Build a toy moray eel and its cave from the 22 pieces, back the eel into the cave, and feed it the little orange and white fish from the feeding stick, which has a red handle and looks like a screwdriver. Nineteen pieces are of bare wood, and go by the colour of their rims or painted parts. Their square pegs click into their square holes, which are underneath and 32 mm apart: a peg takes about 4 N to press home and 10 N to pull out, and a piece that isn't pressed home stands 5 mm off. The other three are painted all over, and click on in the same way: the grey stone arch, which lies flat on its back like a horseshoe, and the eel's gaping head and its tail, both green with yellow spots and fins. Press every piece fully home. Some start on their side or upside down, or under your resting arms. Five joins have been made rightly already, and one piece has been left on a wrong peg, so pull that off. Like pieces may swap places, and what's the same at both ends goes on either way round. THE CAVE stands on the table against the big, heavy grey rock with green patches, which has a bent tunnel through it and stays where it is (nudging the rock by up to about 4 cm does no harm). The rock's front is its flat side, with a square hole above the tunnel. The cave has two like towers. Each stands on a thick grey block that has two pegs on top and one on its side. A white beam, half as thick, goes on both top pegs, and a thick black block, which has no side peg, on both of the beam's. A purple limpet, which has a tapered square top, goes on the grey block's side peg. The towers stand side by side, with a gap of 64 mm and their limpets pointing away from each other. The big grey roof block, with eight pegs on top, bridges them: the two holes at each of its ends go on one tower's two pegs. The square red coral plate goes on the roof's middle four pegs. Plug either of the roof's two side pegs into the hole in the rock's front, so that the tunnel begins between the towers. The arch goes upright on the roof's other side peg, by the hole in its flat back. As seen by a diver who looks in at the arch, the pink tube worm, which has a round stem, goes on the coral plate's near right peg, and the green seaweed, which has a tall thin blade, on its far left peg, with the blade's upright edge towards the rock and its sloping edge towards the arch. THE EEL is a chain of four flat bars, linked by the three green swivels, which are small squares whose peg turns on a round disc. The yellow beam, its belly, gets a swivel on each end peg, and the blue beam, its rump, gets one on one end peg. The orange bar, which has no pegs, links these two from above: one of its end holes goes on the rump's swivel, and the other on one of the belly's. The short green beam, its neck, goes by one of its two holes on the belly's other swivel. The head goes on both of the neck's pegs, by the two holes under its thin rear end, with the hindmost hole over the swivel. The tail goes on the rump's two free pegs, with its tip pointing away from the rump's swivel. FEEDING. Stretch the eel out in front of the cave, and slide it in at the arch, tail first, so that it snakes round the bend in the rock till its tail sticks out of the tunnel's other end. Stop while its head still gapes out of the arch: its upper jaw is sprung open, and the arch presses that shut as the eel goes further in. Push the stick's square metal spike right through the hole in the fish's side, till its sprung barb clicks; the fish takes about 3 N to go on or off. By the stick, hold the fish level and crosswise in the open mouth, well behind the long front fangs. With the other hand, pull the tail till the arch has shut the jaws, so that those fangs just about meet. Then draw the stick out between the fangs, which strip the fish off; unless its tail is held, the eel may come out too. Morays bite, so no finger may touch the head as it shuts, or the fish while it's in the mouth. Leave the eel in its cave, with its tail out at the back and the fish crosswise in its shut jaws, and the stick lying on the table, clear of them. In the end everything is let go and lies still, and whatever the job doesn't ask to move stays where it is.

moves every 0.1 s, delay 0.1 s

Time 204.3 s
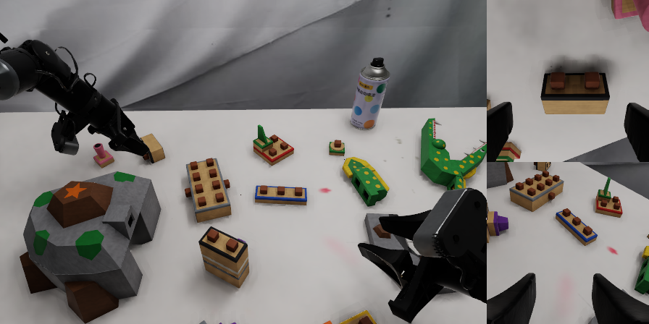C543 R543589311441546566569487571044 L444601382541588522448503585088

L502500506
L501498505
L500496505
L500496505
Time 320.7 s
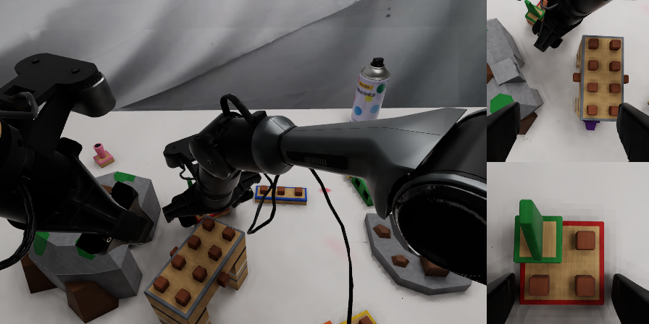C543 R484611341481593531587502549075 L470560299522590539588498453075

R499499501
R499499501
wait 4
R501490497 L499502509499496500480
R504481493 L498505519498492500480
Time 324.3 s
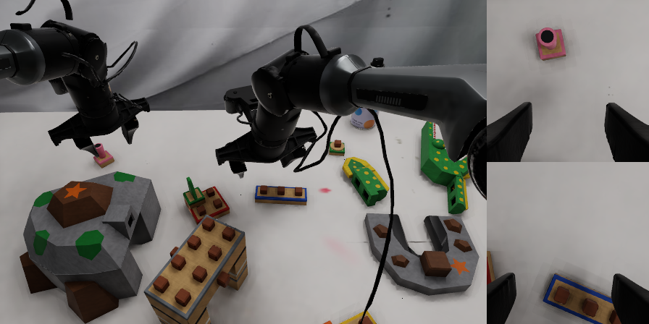C543 R507598355488593535596501530075 L435595371478593528581501559057

L482506511499490501500
L485506509500492500500
L487505509500493500500
L488504507500494500500
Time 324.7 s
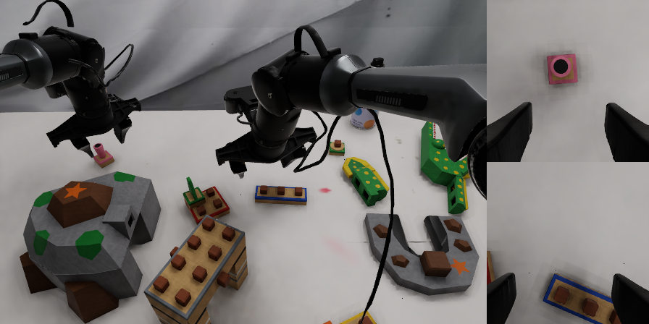C543 R507598355488593535596501530075 L430598375475593526575502566057

L490502506500495501500
L493500504500496501500
L495500503500497501500
L496502502
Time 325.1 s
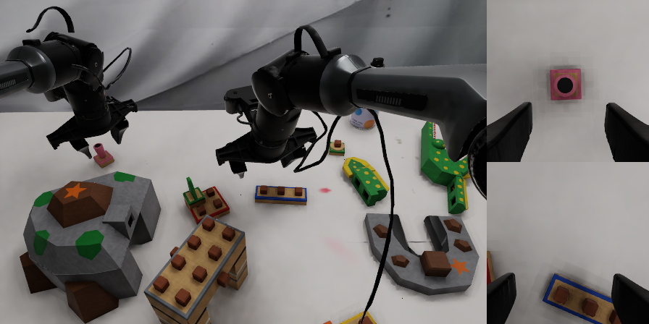C543 R507598355488593535596501530075 L427601377474593525573502569057

L496503501
L497503501
L498500502
L499497502
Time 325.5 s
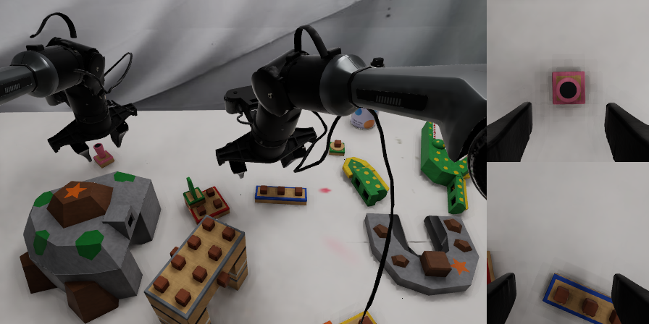C543 R507598355488593535596501530075 L426603377473593523572503569057

L499495502
L499494502
L499494502
L500494502
L500494502
L500495502
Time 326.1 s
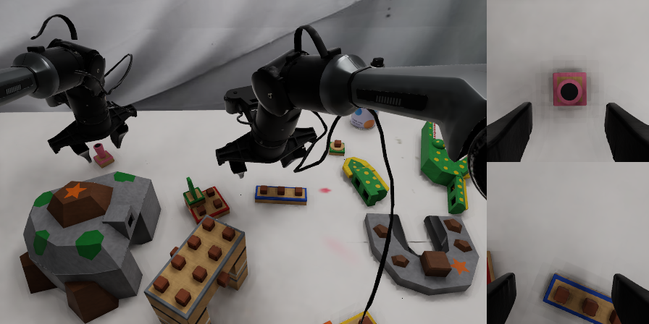C543 R507598355488593535596501529075 L426603378473593523572503570057

L500496501
L500498500
hold
hold
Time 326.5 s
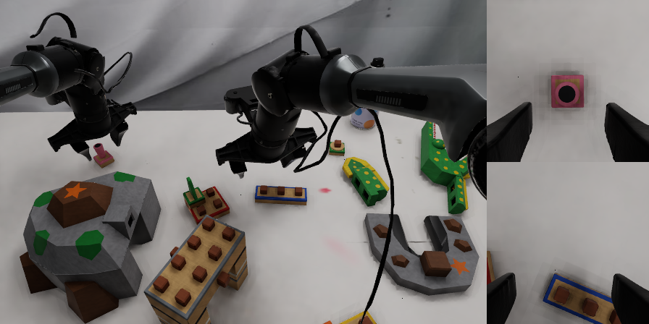C543 R507598355488593535596501529075 L426603378473593524571503570057

hold
L499506501
L497512503
L497512503
L497515504
L497516504
L498516504500499499500
L498514504
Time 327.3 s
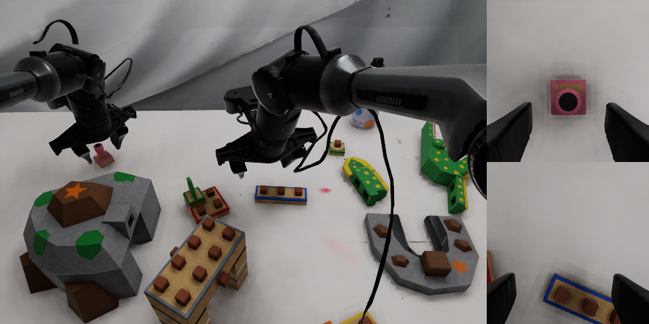C543 R507598355488593535596501529075 L425606379473593524571503570057

L498513504
L498513504
L498513504
L499510503500500500490
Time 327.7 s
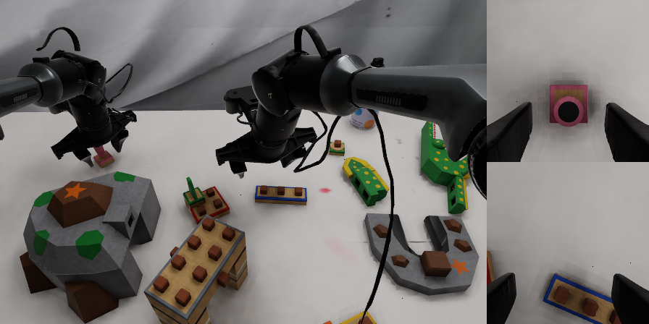C543 R507598355488593535596501529075 L424609380473593524571502571057

L500508502500500500490
L500506501500501500495
L501505501
L500505501
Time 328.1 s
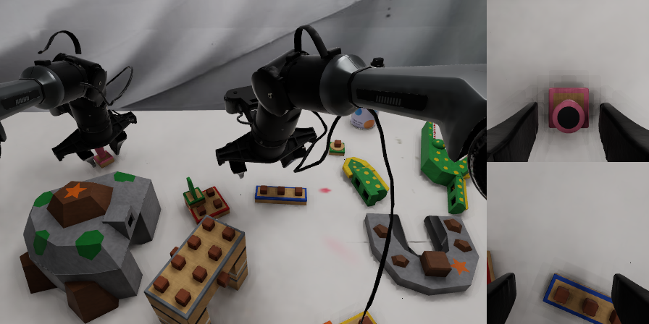C543 R507598355488593535596501529075 L424610380473593524570502571047

L500505500
L500505500499501500491
L500505500499500500491
L500503500499500500495
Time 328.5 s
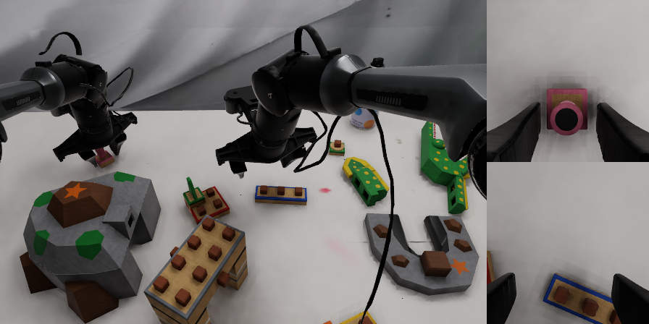C543 R507598355488593535596501529075 L424611380473593524571502571041

hold
hold
hold
L500499499500500500481
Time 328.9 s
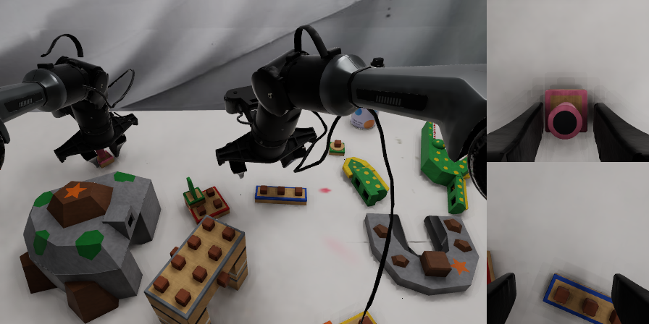C543 R507598355488593535596501529075 L424611381473593524571502571039

L500500498500500500481
L500500498500500500490
L500500498500500500491
L500500499500500500491
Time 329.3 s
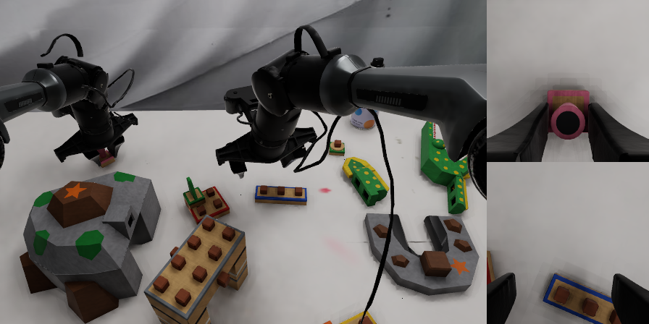C543 R507598355488593535596501529075 L424611380473593524571502571030

hold
hold
hold
hold
R506495501500501500500 L501490500
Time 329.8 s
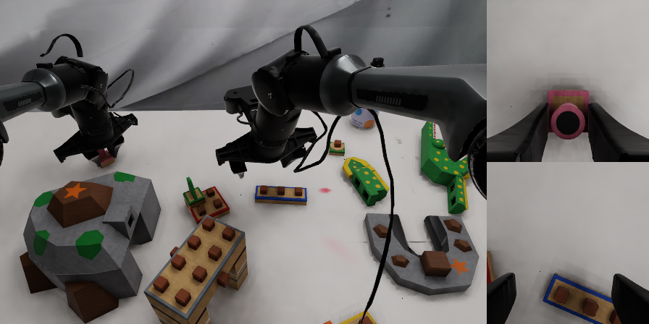C543 R507598355488593535596501529075 L424611380473593524571502571030

R513488501500503500500 L501480500
R527477501500506500500 L508463498
R537468500499508499500 L517448497502500499490
R545462499499510499500 L534443500506502498490
R549459498499510499500 L549444503510504497490
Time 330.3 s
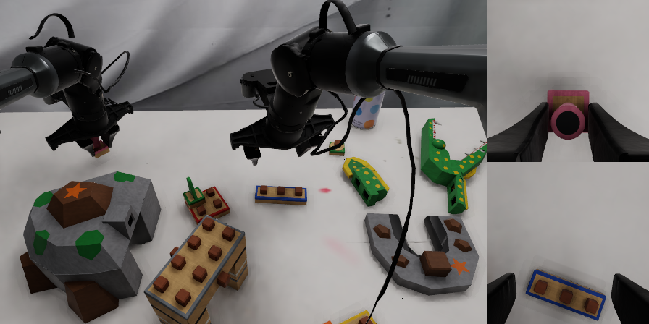C543 R517588357491593536598501522075 L425598380472593525570502571030

R548459496499510499500 L562451502511506496490
R547460494500510499500 L566456499510506496490
R537468494499508499500 L559465494508505496490
R527476495499506499500 L551472491506504497490
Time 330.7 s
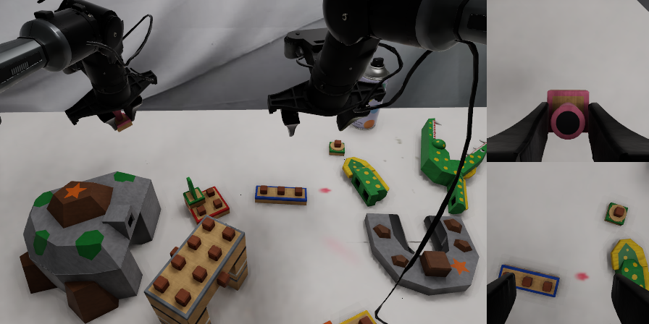C543 R530576356495592538599501511075 L443586381477590536575493566030

R521483495499505499500 L545477489505503497490
R512487497 L531485491503502498490
R508488499 L530490486501502499490
R507490500501502500500 L533494482500503499490
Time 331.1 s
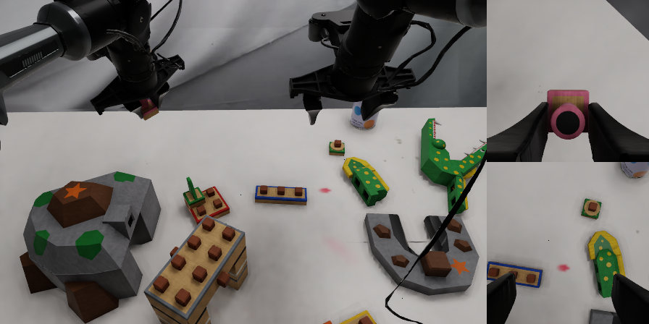C543 R537571355498593537600500506075 L457579378481589542577487562030

R507490500 L536495478499503499490
R505491500 L530496482
R503494501 L529499479499503500490
R501496501 L529503474497503501490
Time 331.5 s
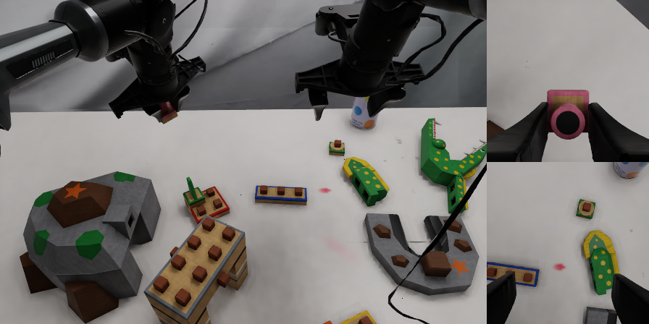C543 R539569355498593537600500504075 L467578373484589542580487559030

R501496501 L531506470496503502490
R501496501 L526504477498503501490
R501496501 L523508474497503502490
R500497501 L521511471496503502490
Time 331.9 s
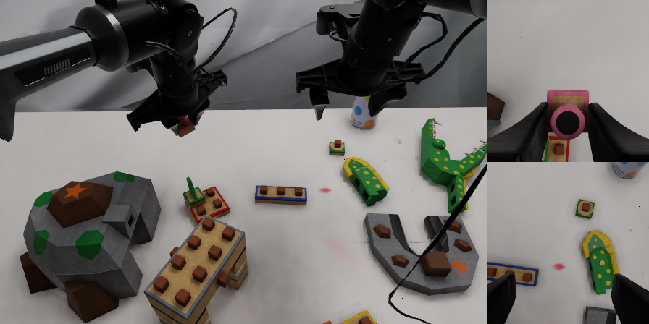C543 R539569355498593537600500504075 L475580364484591539582490556030

R500498501 L522514468495503503490
L519510476497502502490
L519513476497503502490
L517516473496503503490
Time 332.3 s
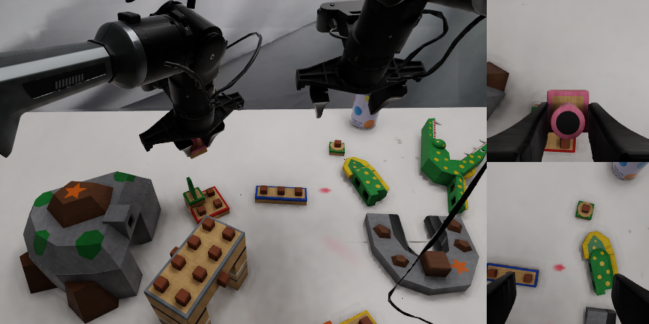C543 R539568355498593538600500504075 L481586354482592534584497554030

L516518472496503503490
L514514478497503503490
L514514485499503501490
L512514490500503500490
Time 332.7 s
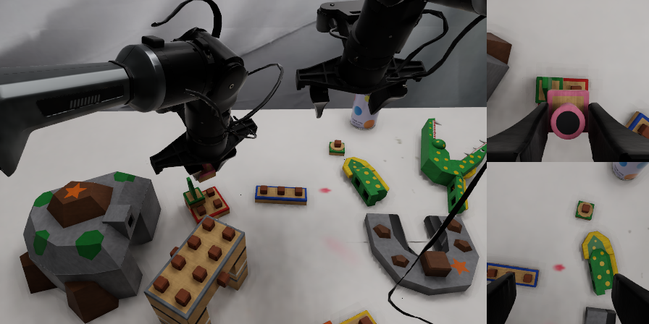C543 R539568355498593538600500504075 L485591347479593530586502552030

L511514492
L510513494500502500490
L510510495
L508510496500502500490
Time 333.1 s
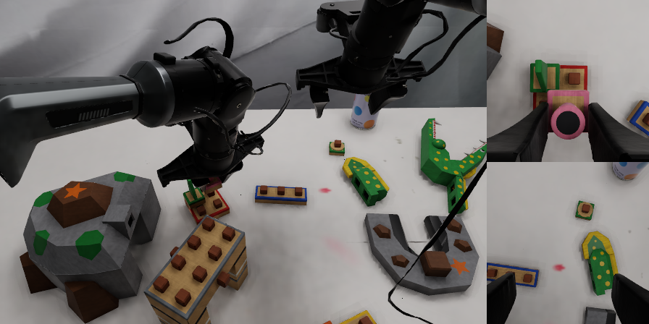C543 R539568355498593538600500504075 L487595344480593530587502550030

L506512497
L504513498
L504513498
L504512499
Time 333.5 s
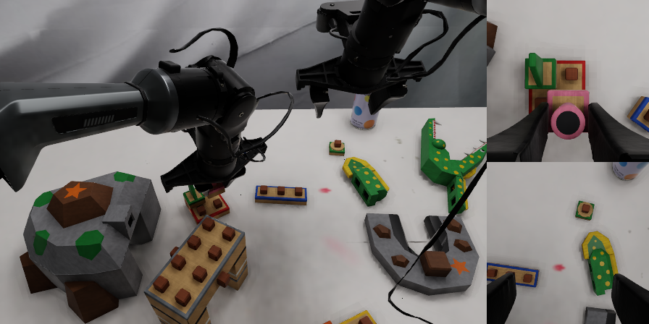C543 R539568355498593538600500504075 L488597343481593531587502549030

L504509499
L504507499
L504505498
L503504498
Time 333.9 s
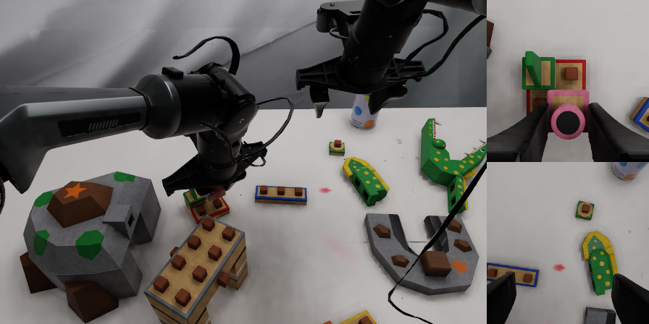C543 R539568355498593538600500504075 L488599343481593531587502549030

L503504498
L503504499
L503503499
L502502499
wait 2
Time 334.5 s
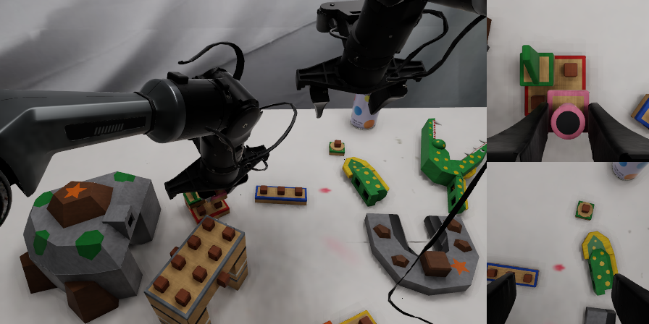C543 R539568355498593538600500504075 L488600343480593530587503549030

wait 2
L501503501501500499490
L501507502503500499490
L501509502503500499490
L500509501503499499490
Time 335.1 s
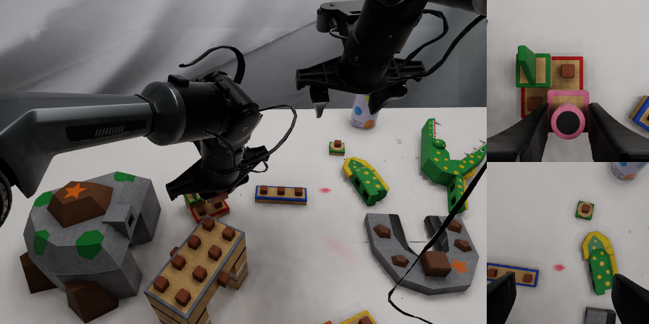C543 R539568355498593538600500504075 L489601343481593532587501549030

L500509500
L500509499
L500508499
L499506499
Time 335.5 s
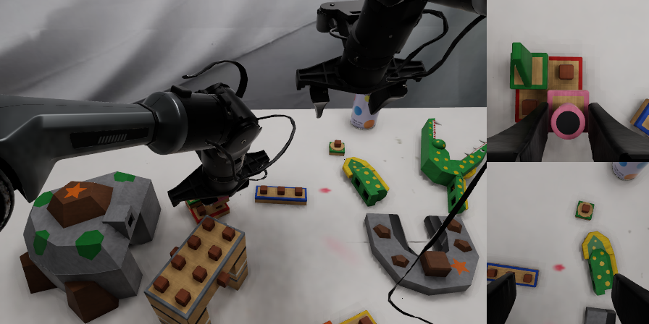C543 R539568355498593538600500504075 L489604344482592534587499549030

L499504499
L499502499
L499502499
L499502499
L499501499
L499502499
L499501499
hold
L499501499
L499501499
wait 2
L499501499
L499502498
L498502498
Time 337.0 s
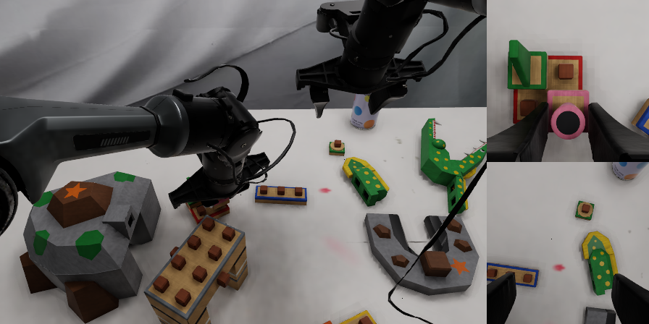C543 R539568355498593538600500504075 L489604344482592535587499549030

L499501498
L499501498
L499502498
L499502498
L499501498
L499501499
hold
L500502499
L500503499
L500503499
L499504499
L499505498
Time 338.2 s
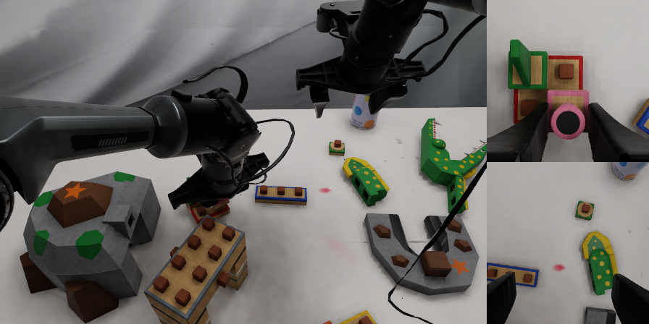C543 R539568355498593538600500504075 L489604344482592535587498549030

L499505498
L499506498
L499507498
L499507498
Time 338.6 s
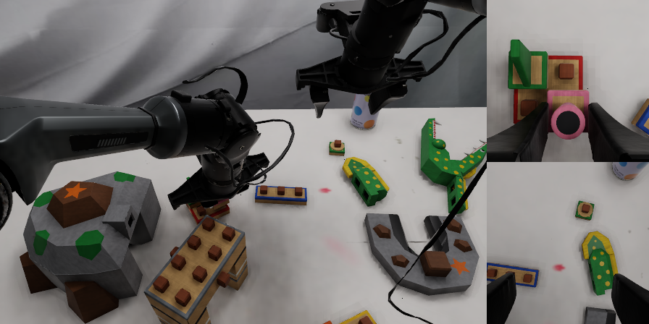C543 R539568355498593538600500504075 L489604344482592536587498549030

L498508498
L499509498
L499510498
L498511498498500502490
L498512498498500502490
L498512498498500502490
L498512498
L498511498
L498511498
L498512498
L498511498
L498511498
L498511498
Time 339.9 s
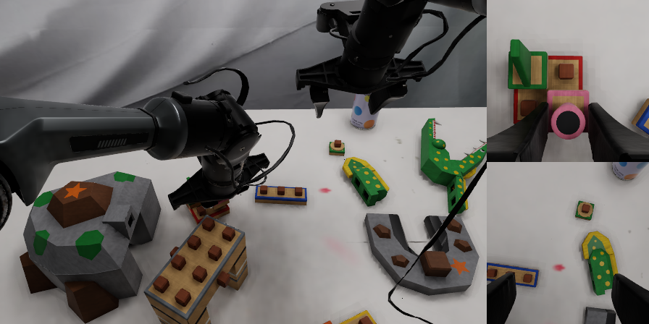C543 R539568355498593538600500504075 L489604344482591536587498549030

L498511498
L498511498
L498511498
L498511498
L498511498
L498508499
L498505499
L498505499
L499506500
L499506499
L499506499
L498506499
L498506499
L498505499
L498505499
L499507500
L501508500
L501509500
L501510501
L500510500
L500509500
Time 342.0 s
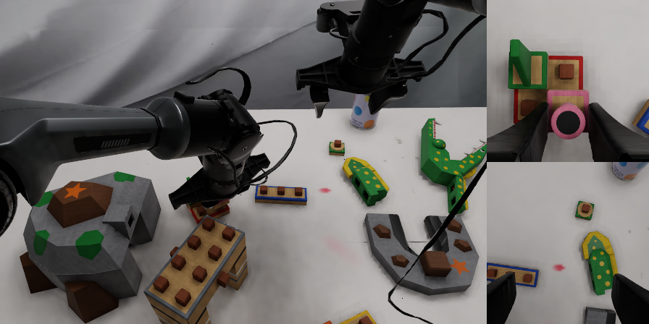C543 R539568355498593538600500504075 L489604344481591536587499549030

L500509500
L500510500
L500509500
L500509500
L501510500
L501510500
L500509500
L500509500
L501510500
L501510499
L501509500
L500505500
L500501500
L500498499
L500495500
L501495500
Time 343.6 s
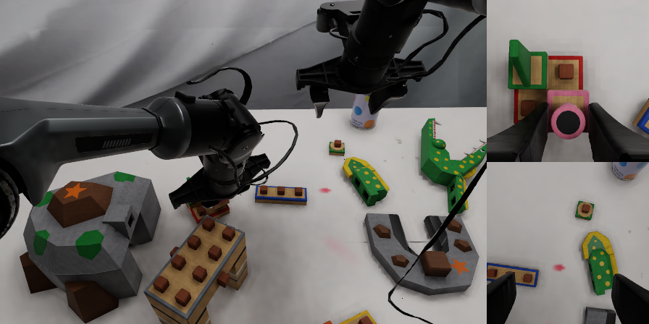C543 R539568355498593538600500504075 L489604344481592535587500549030

L501496500
L501496500
L501496501
L502491503
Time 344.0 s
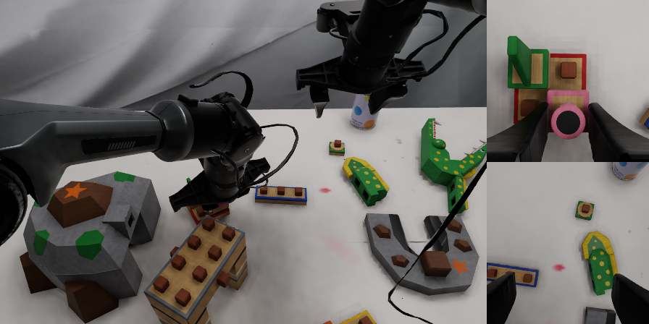C543 R539568355498593538600500504075 L489606343480592533587502549030

L502490503
L502491503
L501492503
L502492502
